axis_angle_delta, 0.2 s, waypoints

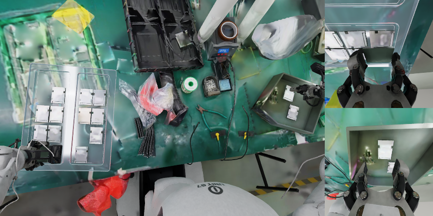R 435 -609 101, 14 0 -99, -31 -95 -5, 75. L 184 566 65, 0 -11 -99, -100 6 -1, 71. Camera 292 199 970, 8 -15 -99, -2 -99 15

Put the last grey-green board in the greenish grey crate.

right position: -0.7 2.1 1.9; rotation: 0.96 -0.09 0.25 4.2; gripper: 7.6
left position: 0.7 -3.1 1.6; rotation: -1.00 0.09 -0.01 4.2; gripper: 5.7
